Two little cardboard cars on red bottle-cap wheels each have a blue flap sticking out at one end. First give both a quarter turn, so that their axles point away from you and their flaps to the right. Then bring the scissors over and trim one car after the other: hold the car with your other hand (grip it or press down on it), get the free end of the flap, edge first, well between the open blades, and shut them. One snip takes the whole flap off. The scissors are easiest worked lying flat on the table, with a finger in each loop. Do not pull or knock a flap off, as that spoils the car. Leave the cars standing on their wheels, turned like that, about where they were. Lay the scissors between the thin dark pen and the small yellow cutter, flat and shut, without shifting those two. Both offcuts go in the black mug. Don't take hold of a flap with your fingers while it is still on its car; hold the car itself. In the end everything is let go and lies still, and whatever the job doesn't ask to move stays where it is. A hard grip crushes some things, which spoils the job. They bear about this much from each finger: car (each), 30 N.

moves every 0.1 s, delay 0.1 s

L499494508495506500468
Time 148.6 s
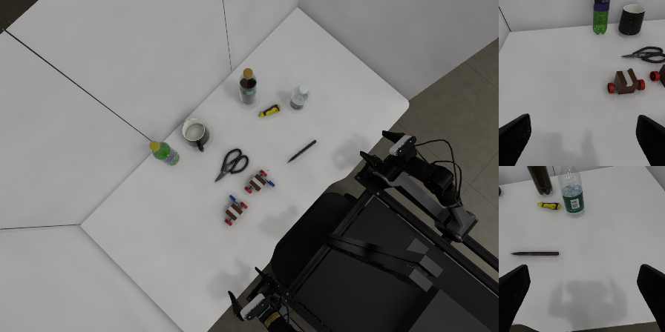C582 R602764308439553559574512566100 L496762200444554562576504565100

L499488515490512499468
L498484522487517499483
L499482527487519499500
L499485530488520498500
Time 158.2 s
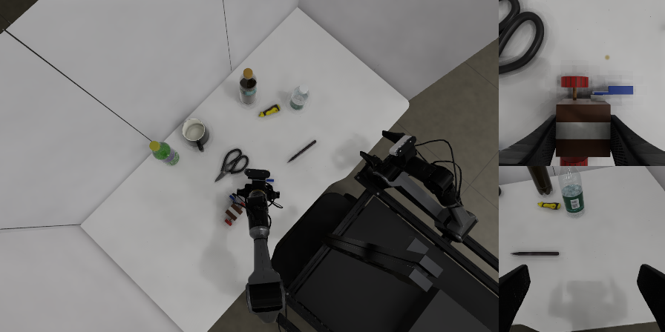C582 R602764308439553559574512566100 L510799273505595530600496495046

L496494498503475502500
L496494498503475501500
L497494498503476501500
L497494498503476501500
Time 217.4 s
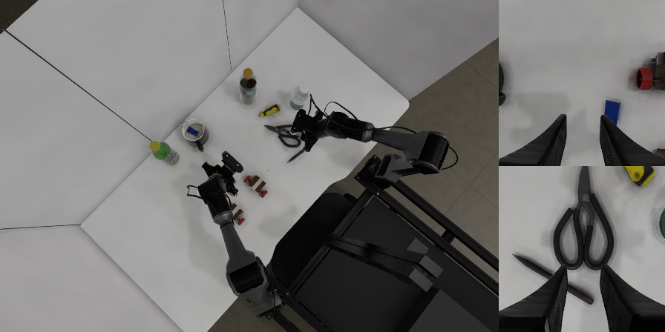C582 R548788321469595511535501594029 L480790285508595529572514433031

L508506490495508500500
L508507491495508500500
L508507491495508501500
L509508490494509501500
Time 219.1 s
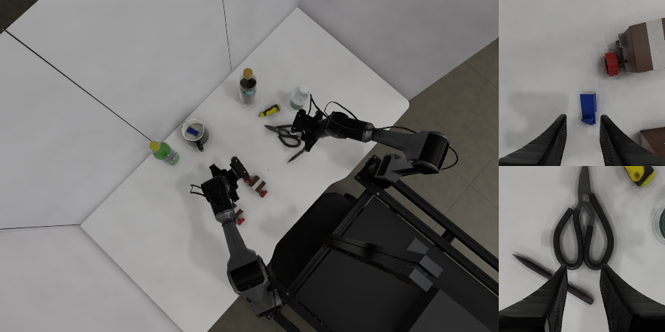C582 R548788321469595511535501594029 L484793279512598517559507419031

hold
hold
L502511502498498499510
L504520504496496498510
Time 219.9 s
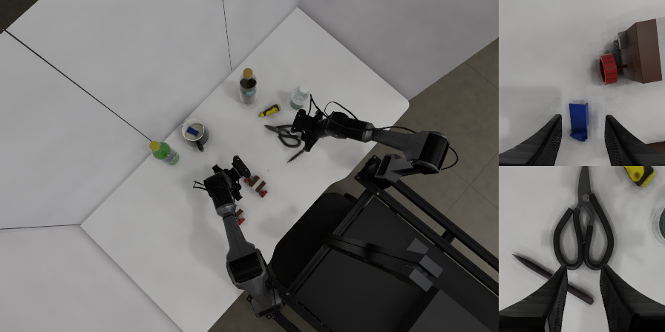C582 R548788321469595511535501594029 L486802279514599510561499421040

L499506507
L499506507
L499506507501499500500
L499507506
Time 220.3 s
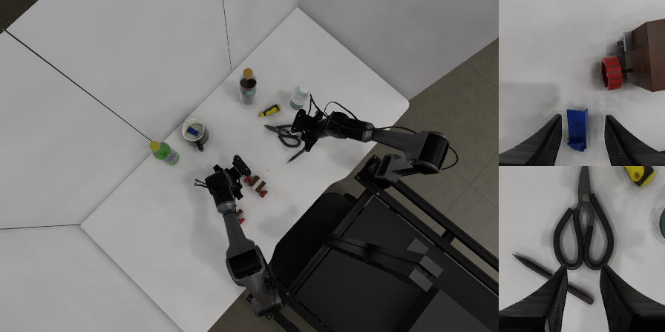C582 R548788321469595511535501594029 L487805279515599508562497422040

L499508505
L499506506
L499504506
L500502505
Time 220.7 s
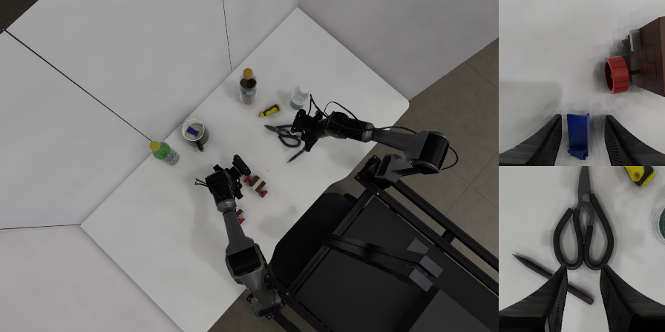C582 R548788321469595511535501594029 L487807279515599507562496422040

L500501504
L500501504
L500501504
L500501504
L500501503
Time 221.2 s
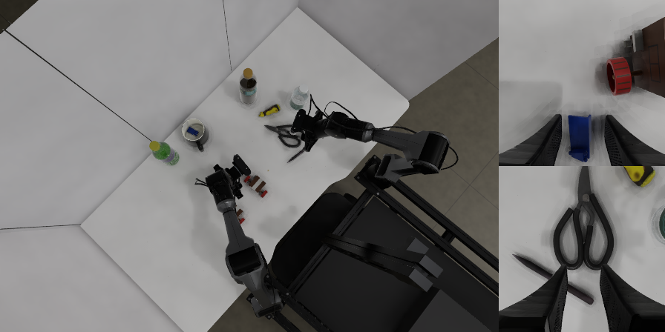C582 R548788321469595511535501594029 L487807280514599508562497422040

L500501502
hold
hold
L501500501499499500495
L501500501499499500495
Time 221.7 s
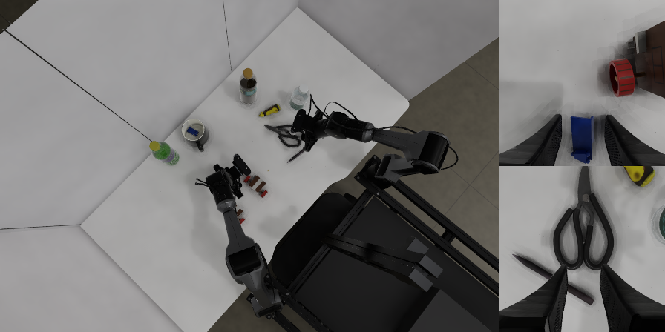C582 R548788321469595511535501594029 L486807280514599509562498422039

L501500500499499500492
L501500500499500500492
L500500499499500500492
L500500499499500500492
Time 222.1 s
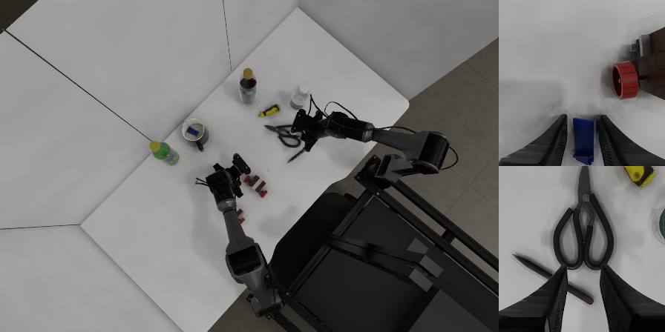C582 R548788321469595511535501594029 L486808281514599509563499423028

L500500499499500500492
L500500498499500500492
L500500498499501500492
L500500498499501500495
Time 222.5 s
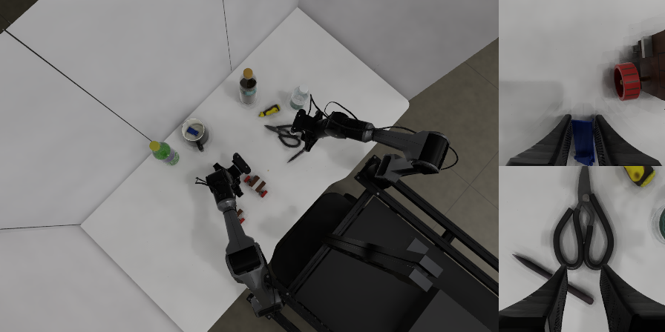C582 R548788321469595511535501594029 L486808281514599509564499423021

L500500498499501500495
L501485501503500501506
L503470503506500502500
L502462506508496501500
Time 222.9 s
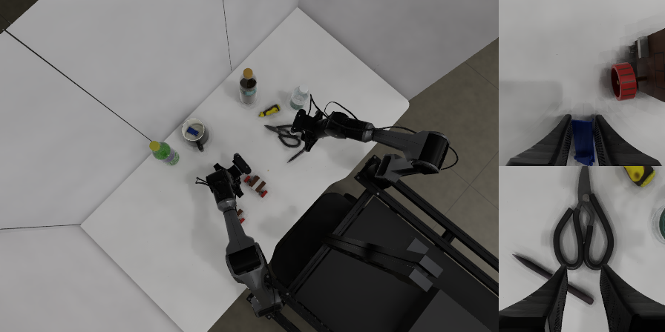C582 R548788321469595511535501594029 L487807281514599509563498422021

L499458509509492501500
L494465511508486499500
L491469513508481498500
L489473514509478497500
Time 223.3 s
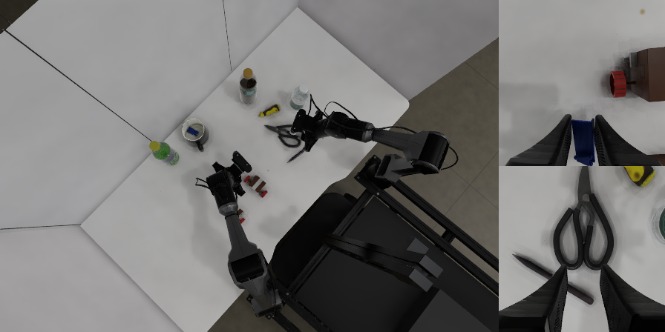C582 R548788321469595511535501594029 L487797283512598515569503428021

L487474514509476496500
L485473516511476497500
L484472517513475498500
L483471519515475499500
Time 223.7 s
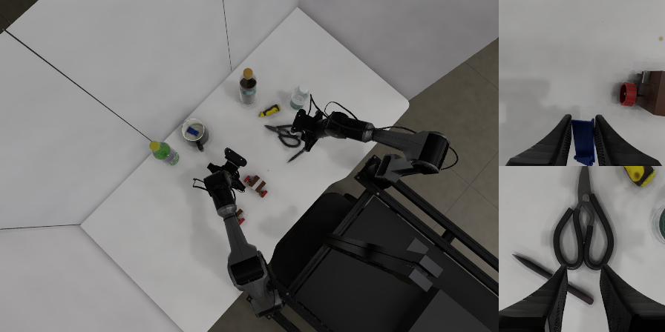C582 R548788321469595511535501594029 L485793285511597522584502446021

L482471519516475499500
L482473517515475499500
L481475517515475499500
L479475517515475499500
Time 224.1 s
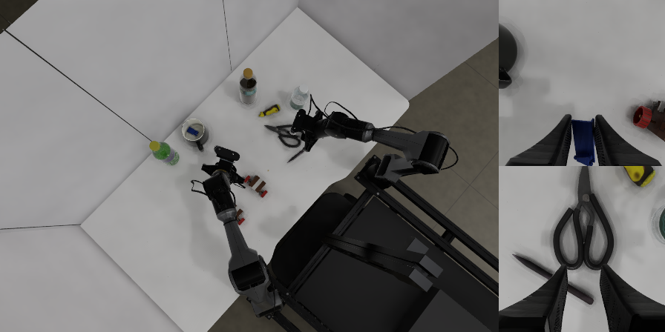C582 R548788321469595511535501594029 L481787291505594535595506471021

L476474517515475500500
L475474517514475500500
L474473517514476501500
L474471518515476501500
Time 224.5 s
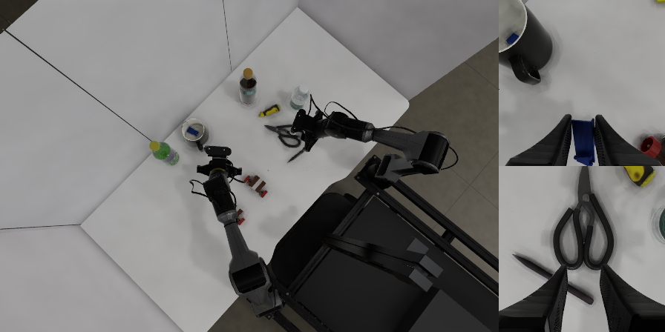C582 R548788321469595511535501594029 L476784295496590544600506498021

L473469519516476501500
L474469520516476501500
L476469520515476501500
L477471520515477501500
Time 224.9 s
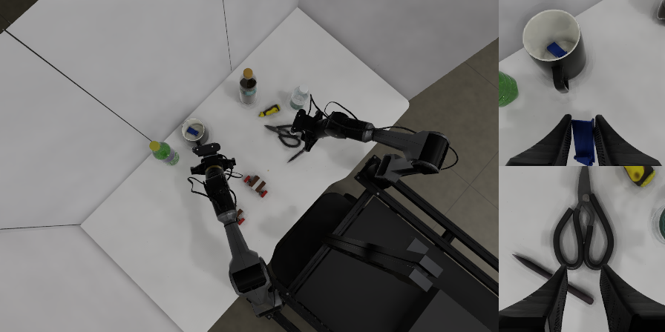C582 R548788321469595511535501594029 L469778300482584551597505525021

L477472520515477500500
L483477515512485501500
L490482510509492501500
L495485507506498502500
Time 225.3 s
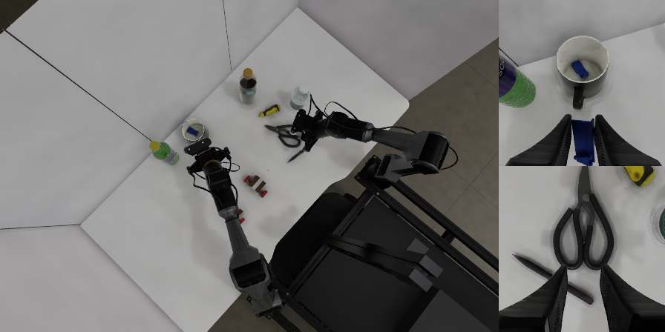C582 R548788321469595511535501594029 L463774304471580553589501547021

L497486507506499502500
L497486506506500502500
L497486506505500502500
L497488504504500502500
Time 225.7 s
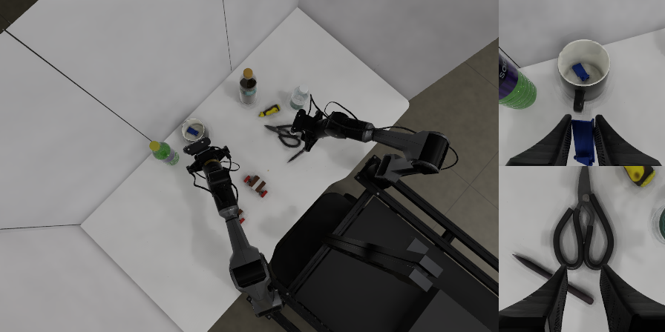C582 R548788321469595511535501594029 L463774304470579554588501548021

L498490502503500502500
L499493501
L499495500
L500498500
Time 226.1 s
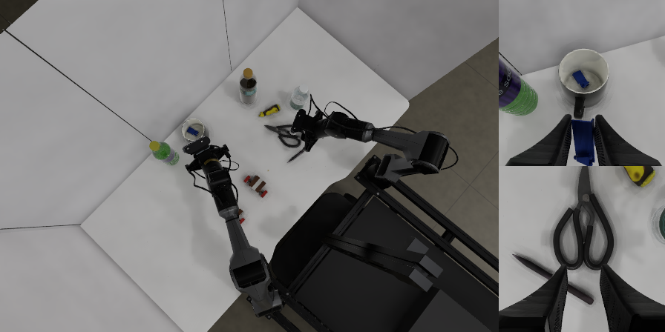C582 R548788321469595511535501594029 L462771305469577556588501548021

hold
hold
L493500513503495502500
L486501527507489505500
L488503524506491504500
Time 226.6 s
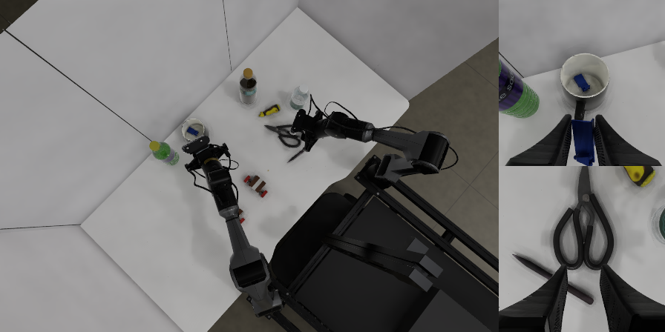C582 R548788321469595511535501594029 L461770308466575557586501550021

L487507527506489505500
L483507531507488506500
L487506524506490504500
L486509524505490504500
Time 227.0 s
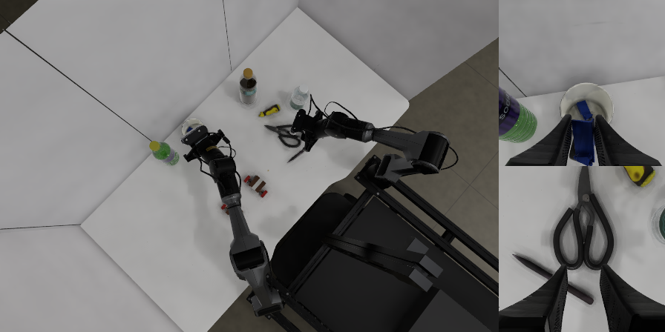C582 R548788321469595511535501594029 L456770317454567558579502561021

L484511526505490504500
L483520524503492503500
L485529517500495501500
L489526508498497500500
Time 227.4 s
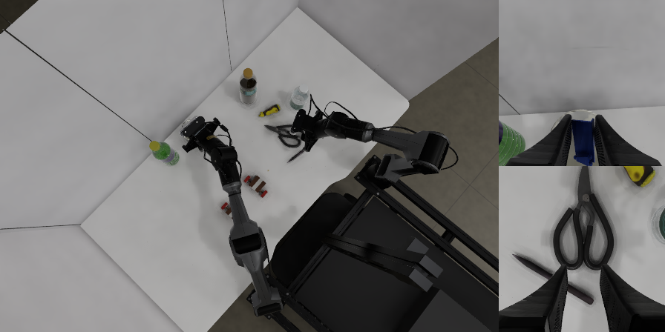C582 R548788321469595511535501594029 L451773326446560559574500567021

L491525503497498499500
L491522501497498499500
L491521500
L492517499
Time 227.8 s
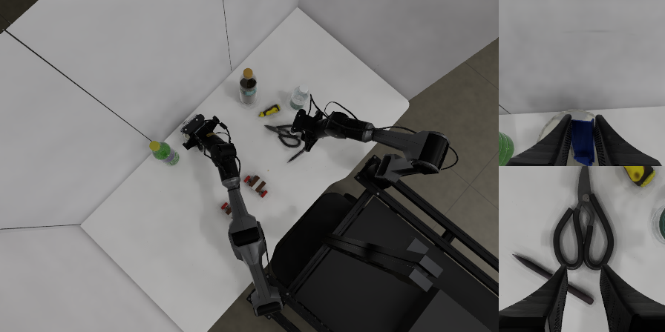C582 R548788321469595511535501594029 L450779329446561558573501568021

L493516499
L493514499
L493514500
L494516499
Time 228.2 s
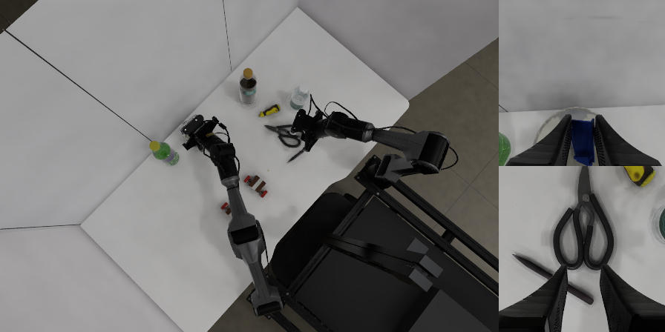C582 R548788321469595511535501594029 L449782329446561557573501569021

L494518499
L494518499
L495516498
L495513497
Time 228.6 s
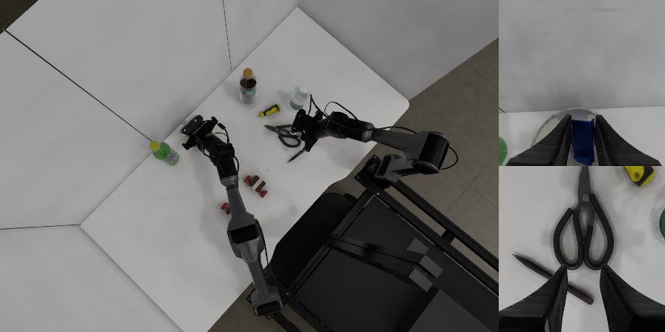C582 R548788321469595511535501594029 L449784330445561557573501569021

L495511497
L495511497
L496510497
L496510497
L496508497
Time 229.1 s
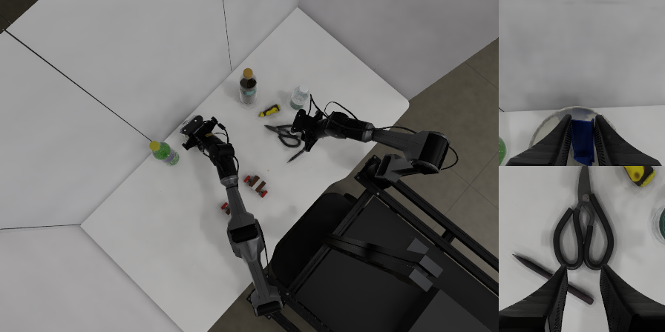C582 R548788321469595511535501594029 L448786330445561557573501569021

L497506497
L499503499
hold
hold
